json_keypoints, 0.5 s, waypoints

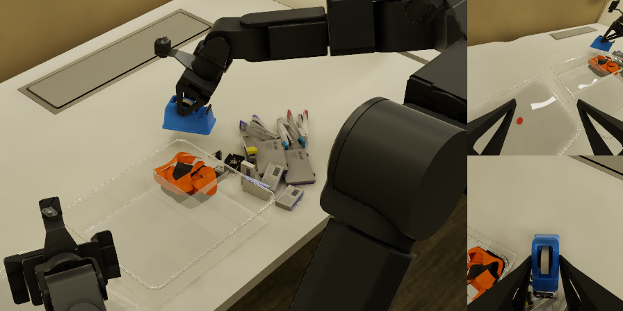R 617 -58 90, 36 26 -90, 49 -87 -6, 43. L 422 380 147, 80 -37 -47, -42 -91 0, 99. Camera -284 756 949, 53 -56 -63, -73 -69 -1
{"right": {"points": [573.5, -89.4, 197.6, 601.0, -30.3, 92.0, 632.1, -85.5, 88.3]}, "left": {"points": [325.5, 424.5, 203.7, 396.5, 325.9, 147.0, 446.8, 434.2, 147.5]}}

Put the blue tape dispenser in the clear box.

{"right": {"points": [545.9, -40.0, 248.8, 583.2, 13.4, 145.0, 605.2, -31.6, 141.9]}, "left": {"points": [325.5, 424.5, 203.7, 396.5, 326.0, 146.9, 446.8, 434.3, 147.6]}}
